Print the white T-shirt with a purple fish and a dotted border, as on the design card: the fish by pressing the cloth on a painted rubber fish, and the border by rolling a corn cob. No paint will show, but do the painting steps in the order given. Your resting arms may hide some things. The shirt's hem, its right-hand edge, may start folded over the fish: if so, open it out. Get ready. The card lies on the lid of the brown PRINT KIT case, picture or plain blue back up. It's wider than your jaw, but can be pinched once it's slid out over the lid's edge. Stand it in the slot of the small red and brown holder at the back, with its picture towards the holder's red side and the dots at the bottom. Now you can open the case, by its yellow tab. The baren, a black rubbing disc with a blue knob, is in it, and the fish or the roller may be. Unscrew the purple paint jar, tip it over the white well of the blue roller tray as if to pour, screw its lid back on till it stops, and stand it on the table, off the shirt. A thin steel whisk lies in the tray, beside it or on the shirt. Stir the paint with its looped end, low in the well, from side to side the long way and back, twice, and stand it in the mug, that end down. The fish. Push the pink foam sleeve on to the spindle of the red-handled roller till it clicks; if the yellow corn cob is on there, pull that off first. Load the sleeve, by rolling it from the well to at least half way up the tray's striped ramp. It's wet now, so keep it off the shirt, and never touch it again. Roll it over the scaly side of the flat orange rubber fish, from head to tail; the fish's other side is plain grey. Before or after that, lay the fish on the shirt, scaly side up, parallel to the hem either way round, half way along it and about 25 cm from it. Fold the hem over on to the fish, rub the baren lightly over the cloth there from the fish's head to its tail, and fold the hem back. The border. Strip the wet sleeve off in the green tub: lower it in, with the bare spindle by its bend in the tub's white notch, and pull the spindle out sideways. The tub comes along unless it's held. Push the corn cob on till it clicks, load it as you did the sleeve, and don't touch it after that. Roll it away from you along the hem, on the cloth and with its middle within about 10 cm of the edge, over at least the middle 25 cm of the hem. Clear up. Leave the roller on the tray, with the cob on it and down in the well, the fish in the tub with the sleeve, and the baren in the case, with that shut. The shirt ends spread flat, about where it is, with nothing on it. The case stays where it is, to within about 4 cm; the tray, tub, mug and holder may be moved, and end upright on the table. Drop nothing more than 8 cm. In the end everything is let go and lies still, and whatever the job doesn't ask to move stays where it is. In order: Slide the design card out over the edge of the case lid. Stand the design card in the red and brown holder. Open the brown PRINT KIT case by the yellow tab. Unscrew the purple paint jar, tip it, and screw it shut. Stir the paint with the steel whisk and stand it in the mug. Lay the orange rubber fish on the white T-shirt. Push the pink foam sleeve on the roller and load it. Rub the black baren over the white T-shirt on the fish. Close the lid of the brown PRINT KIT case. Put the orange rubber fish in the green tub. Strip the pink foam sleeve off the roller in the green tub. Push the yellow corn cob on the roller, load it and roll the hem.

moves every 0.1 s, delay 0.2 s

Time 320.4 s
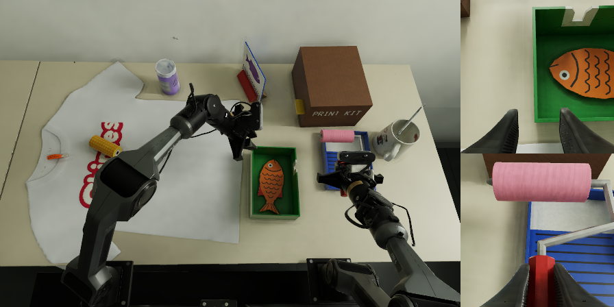C567 R583691325506569572600494497020 L526695342559581497495499400035

R481487489499500500490
R476485488497499501490
R467482487496498503490
R477483493498499502490
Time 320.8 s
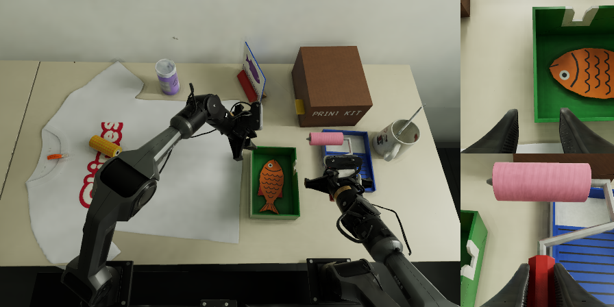C567 R574689320504571570600494500020 L526695342559581497495499400035

R477481493496500503490
R473480492493501503490
R465478489491501504490
R463479487488501504490
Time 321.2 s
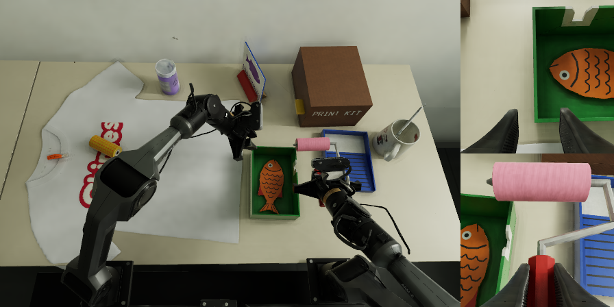C567 R564686317500576565600498503020 L526695342559581497495499400035

R464482486485503503490
R471485488486504502490
R474487489485504501490
R478489491485505500490
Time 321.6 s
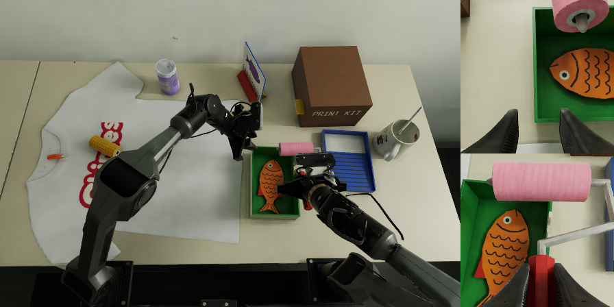C567 R550681311497586551600502502020 L526695342559581497495499400035

R480490492486505500490
R488492495492503500490
R493498497496502499490
R496502499
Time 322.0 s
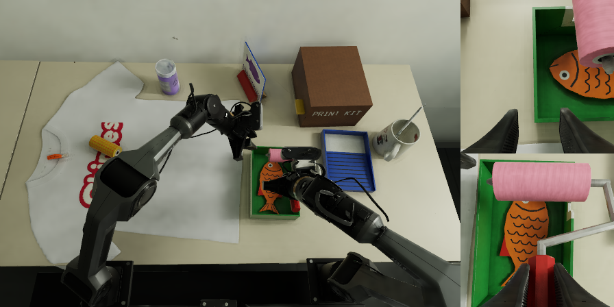C567 R544680309499592539600502498020 L526695342559581497495499400035

R496504500499502499490
R497504501
R497504502499502500490
R497505502
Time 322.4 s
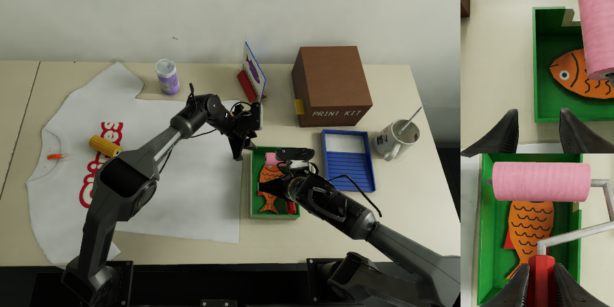C567 R543682308500593536600501497020 L526695342559581497495499400035

R497505502
R498504501
hold
R500499502
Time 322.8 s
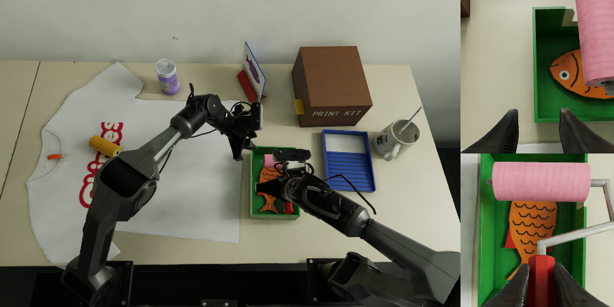C567 R542685308500594535600501497020 L526695342559581497495499400035

R500497502
R500497502
R501497502
R501497503
R501497503
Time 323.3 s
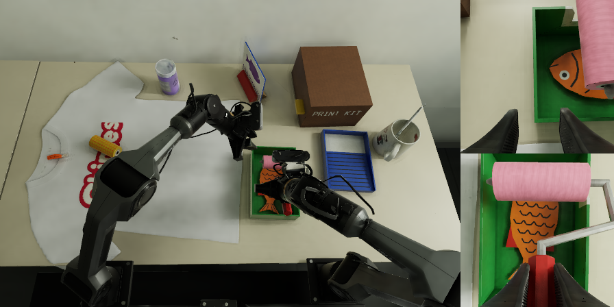C567 R542685308500594535600501497020 L526695342559581497495499400035

R501497502
R501497502
R500497502
R500498501
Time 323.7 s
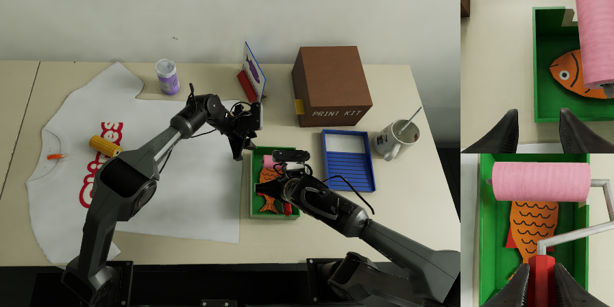C567 R542685308500594535600501496020 L526695342559581497495499400035

R500498501
hold
hold
hold
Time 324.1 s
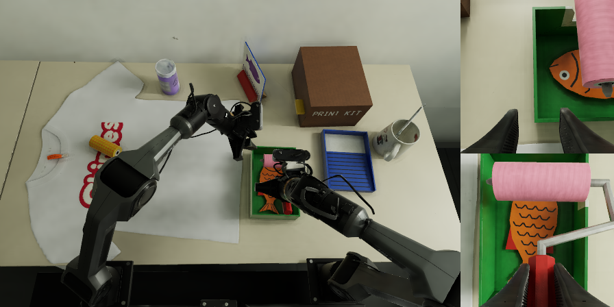C567 R542684308500593536600501496020 L526695342559581497495499400035

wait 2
L504508500
L508516501
L508515501
L509515501
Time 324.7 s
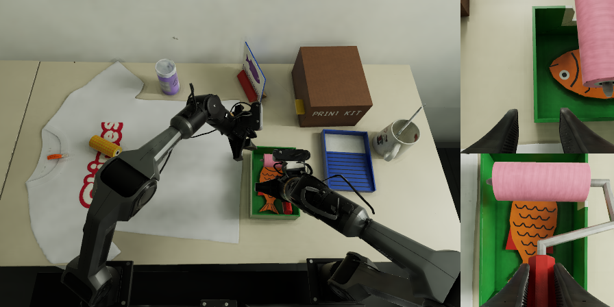C567 R542684308500593536600501496020 L526697342559581496495498400035

L511512501
L512510501
L510508501
L509507501
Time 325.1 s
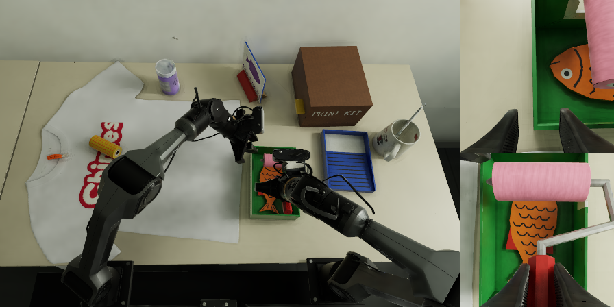C567 R542684308500593536600501496020 L528702342559581495495497400035

L508506502
L508506501
L508508501
L508508501
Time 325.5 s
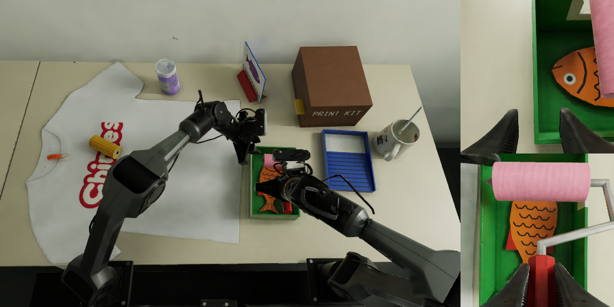C567 R542684308500593536600501496020 L530703342559581495495498400035

L506507500
L503506500
L501505500
L501505500
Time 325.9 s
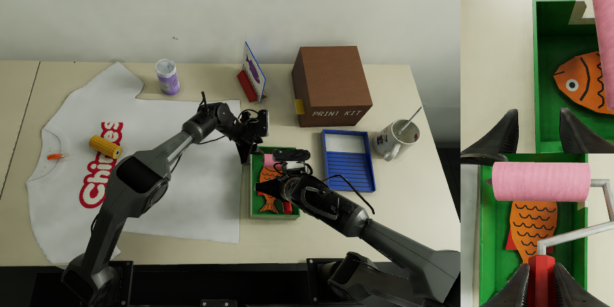C567 R542684308500593536600501496020 L532704342560580496495498400035

L501505500
L500504500
L500504500
L499503500
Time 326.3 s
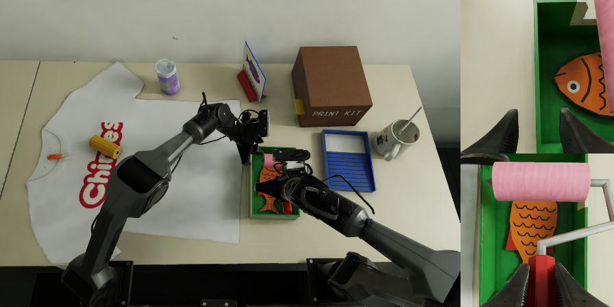C567 R542684308500593536600501496020 L532705342560580496495499400034

L499503500
L499503499
L498502500
L499502500
L499502499
L499502499
L499502500
L499502500
L499502499
L499502499
L499502500
L499502500
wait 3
L499501499500500501466
L499501499500500501466
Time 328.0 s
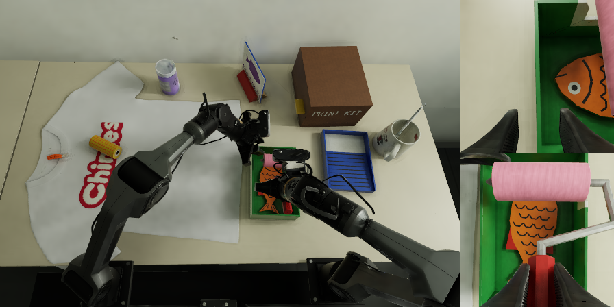C567 R542684308500593536600501496020 L532705342560580497495499400034

L499500500500500501480
L498499501
L499498501
L499498501
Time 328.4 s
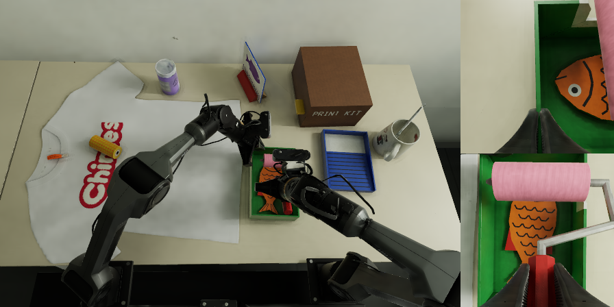C567 R542684308500593536600501496020 L533705342559580497495500400003

hold
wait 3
R499508500499500499490
R499516501498501499490
R498523501497501499490
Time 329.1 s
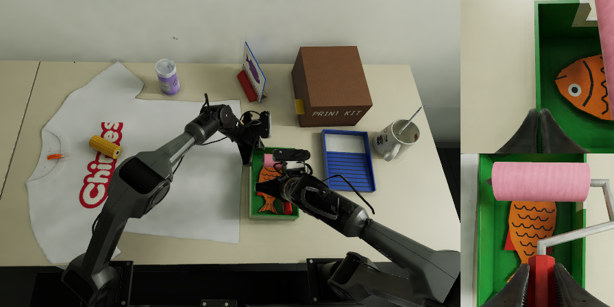C567 R542684308501594535600501496020 L533705342559581497495500400003

R499526501497501498490
R500524501
R502521501
R502518500
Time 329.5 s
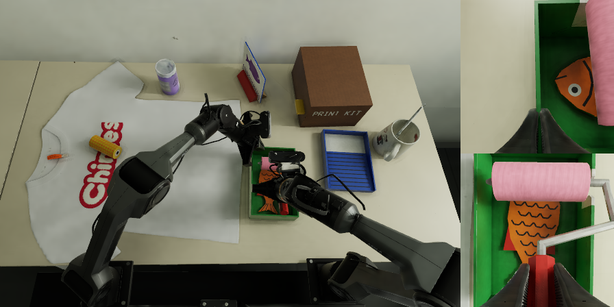C567 R541691308502595533600499496020 L533705342559581497495500400003

R503517500
R503512500
R503508500
R509505499
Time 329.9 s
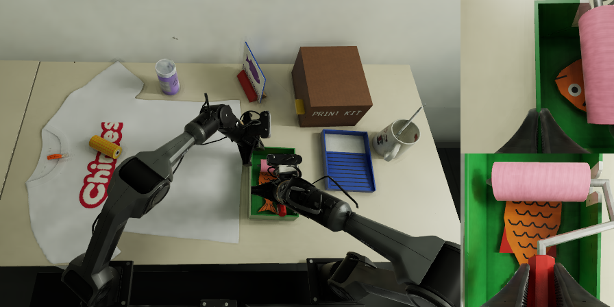C567 R541695308503594533600499495020 L533705342559581497495500400003

R514505499
R519505498
R521503498
R526502498
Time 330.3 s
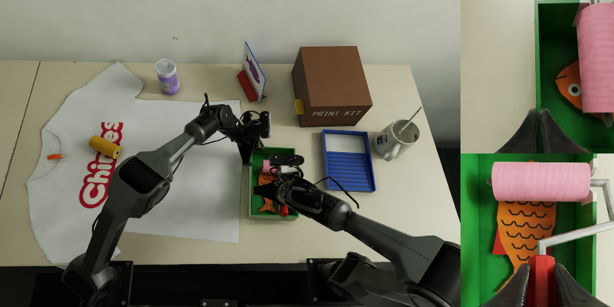C567 R544696309503595532600498495020 L533705342559581497495499400003

R533502497
R544503496
R554504494498504497490 L500500497
R540504493498503498490 L500500497
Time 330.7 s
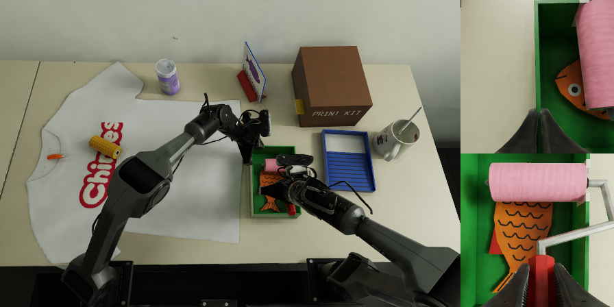C567 R550695310499594535600502498020 L533705343559581498497499400003

R532503494 L500500497
R529504493 L500500498
R529505493 L500500498
R519505494 L500500498
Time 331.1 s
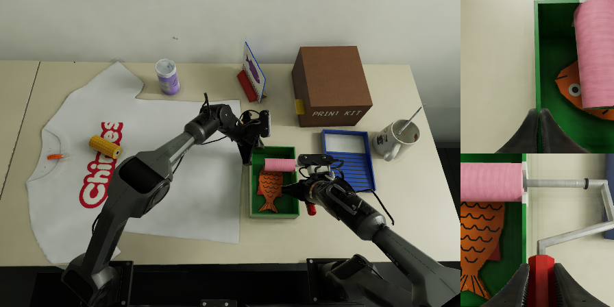C567 R562695309502594534600499496020 L533705343559581497496500400003

R516504495
R514503495
R514503495
R510503496
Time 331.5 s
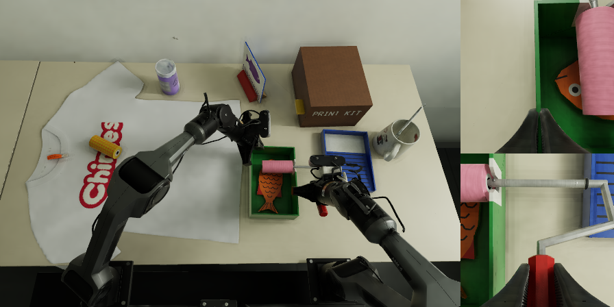C567 R569696308503594533600499495020 L532705343559581497495500400003

R509502497
R508502497
R508502498
R507502497
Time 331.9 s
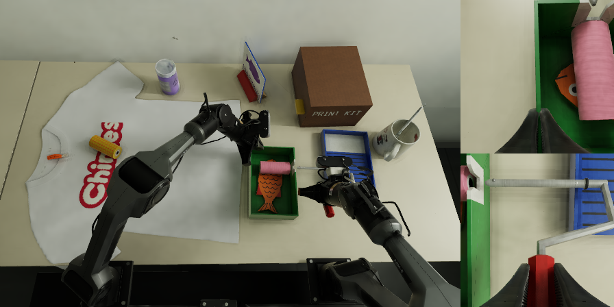C567 R572696308503595532600499495020 L532705343559581497495500400003

R504502498
R501502498
R499502498
R499502499
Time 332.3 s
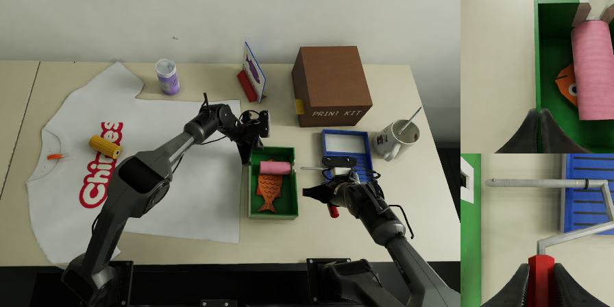C567 R574696308503595532600498496020 L532705343559581497495500400003

R499502499
R499502499
hold
hold
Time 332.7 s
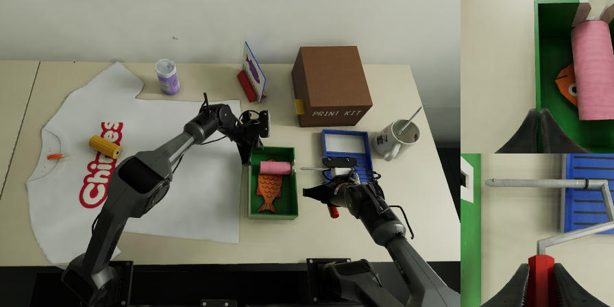C567 R574696307502595532600499496020 L532705343559581497495500400003

hold
hold
hold
R500491500 L500500500500500500514
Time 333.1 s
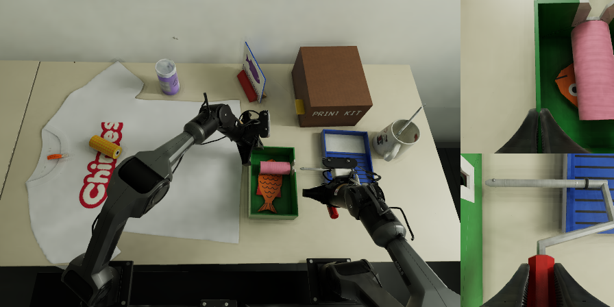C567 R574696307502595533600500495020 L532706342559581497495500400004

R500481500 L500500500500500500511
R500470500 L500486500500500499507
R500463500 L501472501
R500473499 L497461502501498499500
R500485499 L494452505502495499500
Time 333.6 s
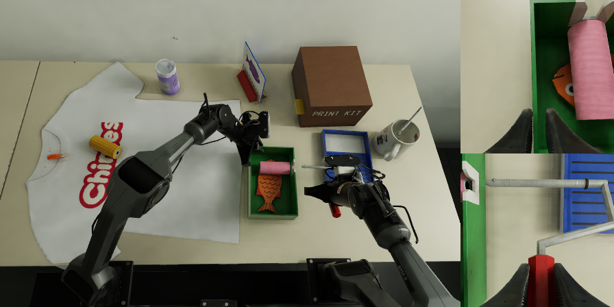C567 R574689308502594533600500495020 L532705341558581494494497400013

R500495499 L486459506502487498500
R500497500 L479471507502481498500
R500496500 L471485509501476498500
R500496500 L468492512502473499500
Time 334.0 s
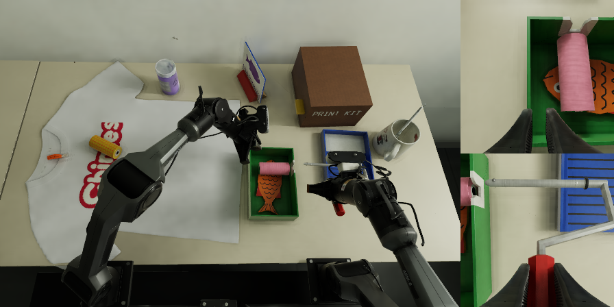C567 R574686307502594533600500495020 L527695339557582497503494400013

R500497501 L467493514502472499500
L467491514503472498500
L467491514503473498500
L466491514503473498500
